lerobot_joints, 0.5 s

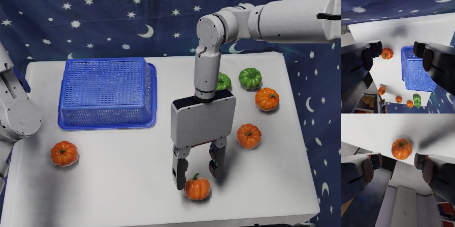R joints 11 99 123 63 -19 70 17, 249 -70 120, -48 3 -88, 22 -96 -16, 101. L joints 11 98 62 59 -141 137 -59, 481 439 196, -13 -5 -99, 98 -14 -12, 101. Camera 66 21 1018, 40 -3 -92, -7 -100 0
{"right_j1.pos": 11.4, "right_j2.pos": 98.7, "right_j3.pos": 123.3, "right_j4.pos": 62.5, "right_j5.pos": -19.3, "right_j6.pos": 69.9, "right_j7.pos": 17.3, "right_grip.pos": 100, "left_j1.pos": 11.3, "left_j2.pos": 98.1, "left_j3.pos": 62.3, "left_j4.pos": 59.1, "left_j5.pos": -141.0, "left_j6.pos": 137.1, "left_j7.pos": -59.1, "left_grip.pos": 99}

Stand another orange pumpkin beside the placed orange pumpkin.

{"right_j1.pos": 10.7, "right_j2.pos": 99.1, "right_j3.pos": 122.7, "right_j4.pos": 61.4, "right_j5.pos": -18.5, "right_j6.pos": 70.9, "right_j7.pos": 19.0, "right_grip.pos": 100, "left_j1.pos": 11.5, "left_j2.pos": 98.2, "left_j3.pos": 62.1, "left_j4.pos": 59.2, "left_j5.pos": -141.1, "left_j6.pos": 137.0, "left_j7.pos": -59.5, "left_grip.pos": 99}
